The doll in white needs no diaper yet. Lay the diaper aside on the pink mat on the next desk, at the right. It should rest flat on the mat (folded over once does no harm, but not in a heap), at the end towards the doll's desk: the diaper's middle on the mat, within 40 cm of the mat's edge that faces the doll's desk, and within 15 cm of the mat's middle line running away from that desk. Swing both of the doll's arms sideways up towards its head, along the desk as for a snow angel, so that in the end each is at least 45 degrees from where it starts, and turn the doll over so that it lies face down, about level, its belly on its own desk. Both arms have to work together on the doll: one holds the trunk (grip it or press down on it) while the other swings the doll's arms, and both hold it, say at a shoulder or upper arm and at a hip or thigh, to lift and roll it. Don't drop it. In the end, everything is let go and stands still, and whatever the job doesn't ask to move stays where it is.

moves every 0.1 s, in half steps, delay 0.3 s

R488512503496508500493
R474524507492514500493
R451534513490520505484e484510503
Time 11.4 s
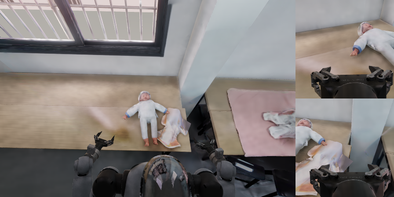C561 R601772319484556581598500520102e587737173 L429772325523555580596502471102e425728175

R443540517488526505487e528490501
R425550516486528505479
R419556512484528503485
R416562510482530505478e604534581
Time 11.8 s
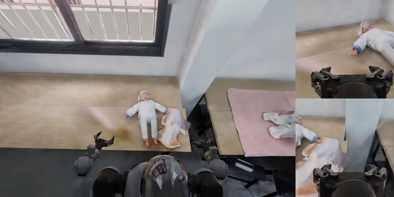C561 R597777321496561579600500505090e586739174 L429772325523555580596502471102e425728175

R413562515480530505485e564572605
R421562514480528503481e513594605
R425556516484526503487e467598596
R435542517488520505487
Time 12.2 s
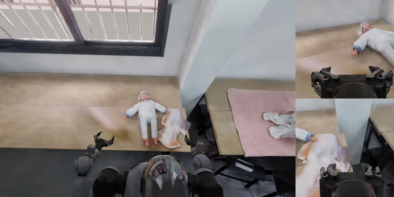C561 R586787325511568572598502483066e600741182 L429772325523555580596502471102e425728175

R449536515490518505492
R459528512492514502495e460542548
R466526508494512502500e482530547
R480514507498506502500
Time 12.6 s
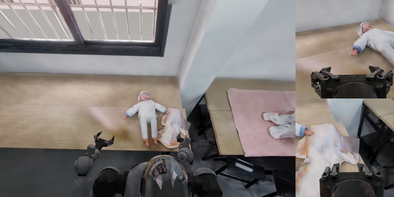C561 R575797327523576561593500464047e596757199 L429772325523555580596502471102e425728175

R490506503
hold
hold
hold
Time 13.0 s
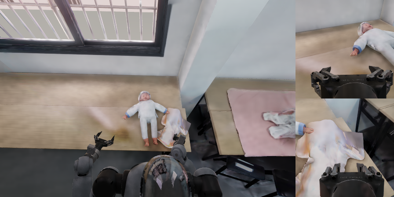C561 R570801329527578557591500458044e590763205 L429772325523555580596502471102e425728175

R504520508
R509538514
R517548513e549494525
R517546511e556492529
R510542507
R502538502
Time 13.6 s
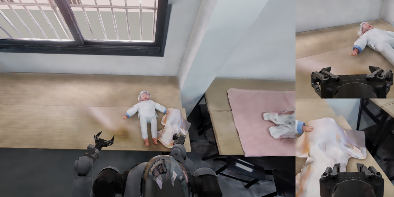C561 R571806330526578557590501457044e592763206 L429772325523555580596502471102e425728175

R502528500
R502520498e529494517
R500512500500498498460e529494517
R502504500500498498460
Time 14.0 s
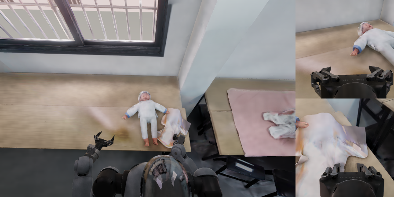C561 R572813332526578557590501457044e599762210 L429772325523555580596502471102e425728175

R502502498500500498468
R502502498500500498487
R500502498498500500490
R500502498498500500490
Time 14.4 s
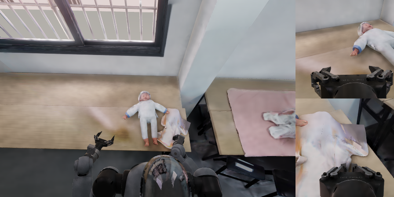C561 R572815332526578557591500458012e602761211 L429772325523555580596502471102e425728175

R500502500500500500490
hold
hold
hold
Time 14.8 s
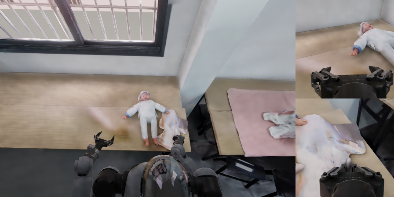C561 R572815332527578557591500458011e602761211 L429772325523555580596502471102e425728175

hold
R502486498
R504472498
R514450497500500498490
R524438497500500496490e521494511
R552432499500502494490e541484512
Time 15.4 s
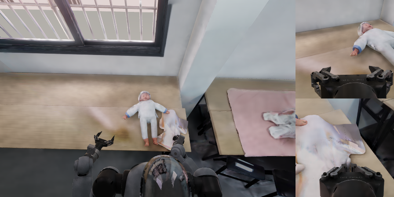C561 R572814331527578556591500458011e602761212 L429772325523555580596502471102e425728175

R578432504500502492490
R607442522499504490491
R620456536499504490491e576462532
R627468555499504488491e585460552
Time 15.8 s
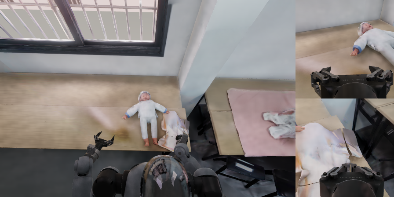C561 R579804330529579554590496457010e607758213 L429772325523555580596502471102e425728175

R630474565499504486491
R624482572497504486491
R622486574497506488491e562462567
R622488576497506488491e568452571
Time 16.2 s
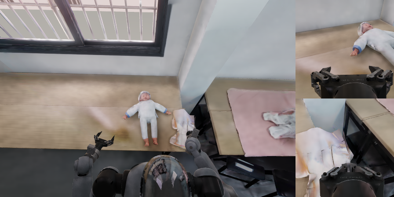C561 R601797337535578552589490456010e620752219 L429772325523555580596502471102e425728175

R626486576497504486491
R621492564497504488491
R625494556497504488491e546450546
R636494539495506488491e552434535
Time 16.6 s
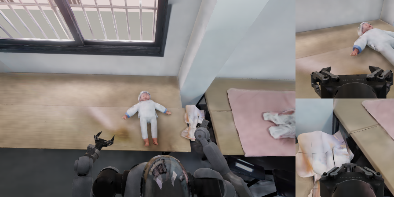C561 R625795352542576549587482454010e631745231 L429772325523555580596502471102e425728175

R644492527495506488491
R641496507495506488491
R640498491495504488491
R637498475495504488491e544418492
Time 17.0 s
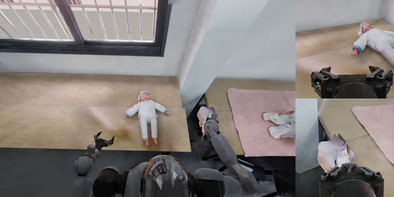C561 R649794362548574547584475452009e639736239 L429772325523555580596502471102e425728175

R640498461495506488491e543408488
R636502451493504486491
R631504447495504488491
R629510445495504488491
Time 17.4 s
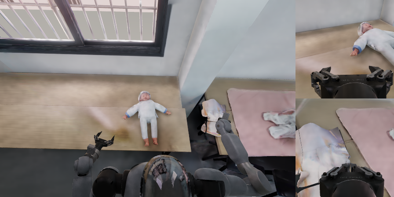C561 R675794360554572544581468451009e646724238 L429772325523555580596502471102e425728175

R633508447495506488491
R632514449495506488491e508474504
R632520449493506488491e504490508
R626528453493504490491
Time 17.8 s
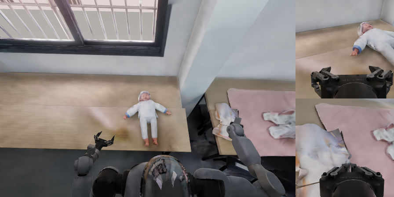C561 R700796351561569541578461450009e650712236 L429772325523555580596502471102e425728175

R616532464498504492492
R600544467
R591546471
R583538474
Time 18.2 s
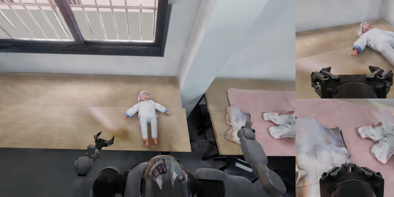C561 R725801343566565537573454451009e651711238 L429772325523555580596502471102e425728175

R577534476
R565528481
R557524483
R545516488
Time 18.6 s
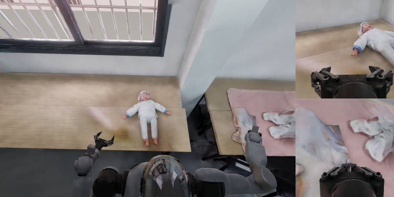C561 R742810338567565536573453451009e648719243 L429772325523555580596502471102e425728175

R537510488
R522504493502502500524
R508500498502502500524
R500500502500500500519
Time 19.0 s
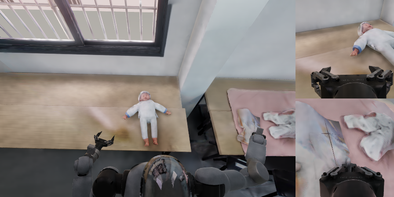C561 R752814335567565536573453450009e645724251 L429772325523555580596502471102e425728175

R498500504500500500505
R496502504
R496502504
R496502502
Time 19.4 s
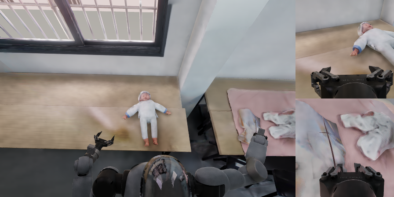C561 R755814334568564536572453449031e645725253 L429772325523555580596502471102e425728175

hold
hold
hold
hold
R498486498
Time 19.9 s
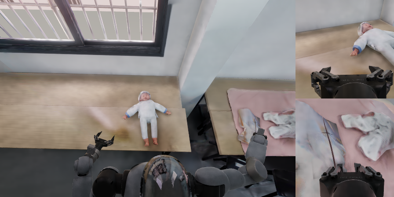C561 R754814334568564536572453449031e645725253 L429772325523555580596502471102e425728175

R494470496
R486444499508492500500 Le478476497
R480428501516486499500 Le472470497
R449434515522480499500 L502504498
R416450532526476501500
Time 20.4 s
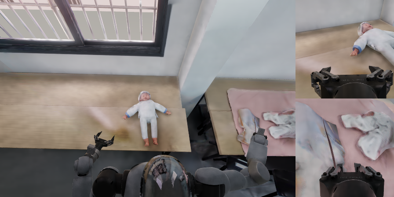C561 R752812334567565537573454449031e646722249 L429772325523555580596502471102e425728175

R380476546522480503500
R372484551516488501500 Le472468497
R359488561518490503500e501484478 Le468464498
R361490563520492505500e495510478
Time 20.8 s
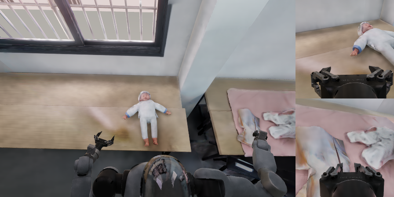C561 R741800337561557555579463450031e651709235 L429772325523555580596502471102e422725175

R361496563520496507500
R361498561518498507500
R359494565518498507495 Le474472501
R361490567518498507495 Le472468501
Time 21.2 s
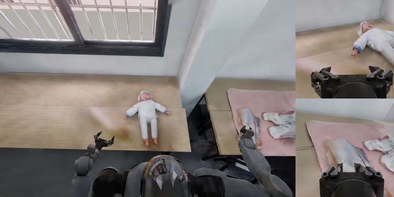C561 R715797348558550564581471449031e651706230 L429772325523555580596502471102e419722175

R361494565515498509495e470582496
R361494563513498509500e464588502
R363486559510496507500
R361484557506492508500 Le478474501
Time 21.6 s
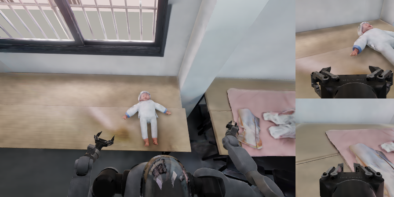C561 R688797359556545569582480447027e648717229 L429772325523555580596502471102e416719175

R358484547504490508500 Le476472501
R356482542502488506500e465560514
R353480532500486506494e462558510
R355476526502488508494
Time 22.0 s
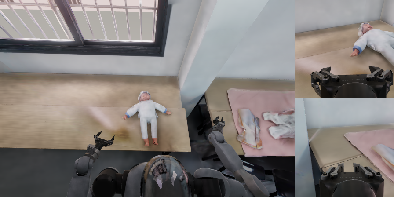C561 R661796369552545573585486449026e642731231 L429772325523555580596502471102e414717175

R359470519502486508500 Le482478503
R354472512500482508500 Le480476503
R356466503500482506500
R356466497498480504500e464540506
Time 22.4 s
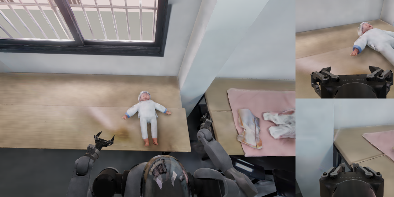C561 R633793374543547577589490456021e635741233 L429772325523555580596502471102e413716175

R353466494498478504500e462540506
R357466491498478506500
R355468493496476506500 L513508509498498500493e473494515
R358468495496476504500 L525516521494498500493e460504530
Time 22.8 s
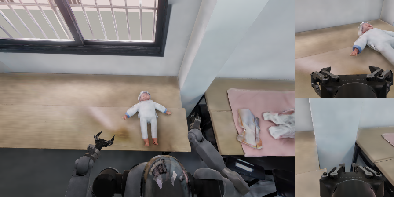C561 R604788373531550581595492468020e629748236 L429772325523555580596502471102e411714176

R356472497496474504500 L546524532490498501483
R354474502496470504500e481514559 L552526541490498503486
R356478505494470504500e484510573 L567530551490498501475e439554591
R358480509494468502500 L571536556488496501482e436562613
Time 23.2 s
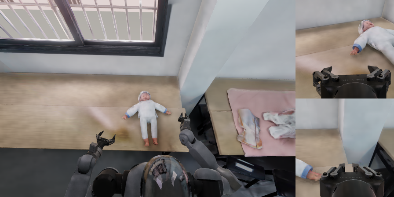C561 R576783371516554582599494485020e623754241 L431776328521558579596502473094e406715181

R361486515494468502500 L573544556486496503472
R369494517494470502500 L573544558486496503480
R381500520494470502500e489482597 L569540558486496503474e435526670
R391502522494470500500e502464606 L561542553486498505483e456520662
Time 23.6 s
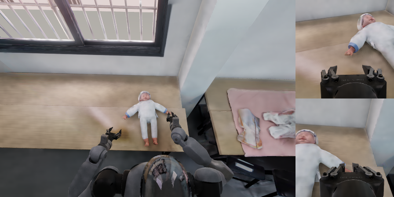C561 R546780372496559581600496508020e618757254 L443783338517565574597501477067e395727200

R413500525496474498500 L553538547488498505478
R419502522496478498500 L546534544490496503486
R427504518496480498500e492462579 L542530538490496503486e511524598
R437502515496480498500e496458574 L538528534492496502492e513518587
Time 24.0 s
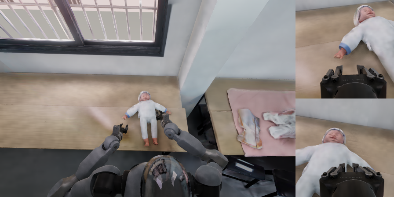C561 R522780375478563575596499529020e614754271 L457792349513573567598500480037e387736230

R453500516498484498500 L528520531494498502495
R459500514498488498500 L525520523494498500500
R478500509498494498500e498480530 L513510513e508504532
R494498506e505482518 L502504504e497494518
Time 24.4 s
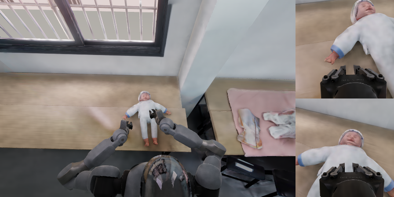C561 R507781377467565568590500543020e612748285 L465798357511577563599501483021e390741249

R506500506 L496500502
R508502504
R506502504
R506500506
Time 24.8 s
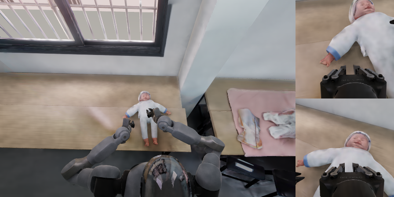C561 R502781378464566566588500547020e610745290 L468799359510578561599500484020e392743254

R506500504
hold
hold
hold
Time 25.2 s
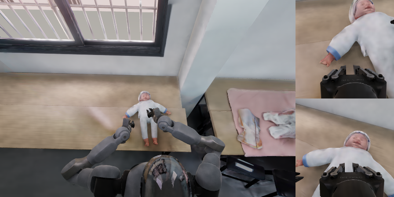C561 R502781378465566566588500547020e611745290 L468799359510578561599500484020e392743254

hold
R496518506 L500510508
R493536514 L503520516
R495544512e503482518 L505534526e498492534
R494540508e507474524 L506542532e498488542
R500530506 L498544530
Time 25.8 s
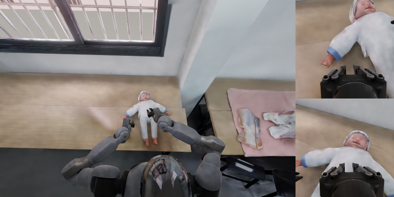C561 R502783379465566566588500547020e611745291 L468801360510578562599501484020e392743255

R504526502 L501542526
R502512500e511474517 L505532522e502490534
R504510500e513466523 L503526518e494480538
R504510498 L487514515
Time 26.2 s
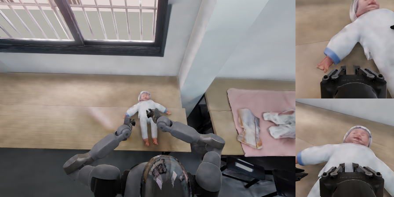C561 R501790381465566566588500547020e611742294 L469808366510578562599501484020e392743261

R504508498 L480508509
R504508498e507476516 L467500520
R504508498e509470520 L459498528e475458521
R504508498 L454498536e475454529
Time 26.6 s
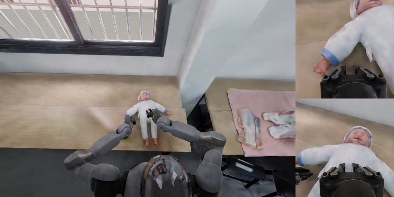C561 R501790381465566567588500547020e612738297 L469812369510578561599500484020e392740266

R504508498 L452500543
R504506498 L462502546
R504506498e507472518 L463502552
R502506498e507468520 L471500554e502482534
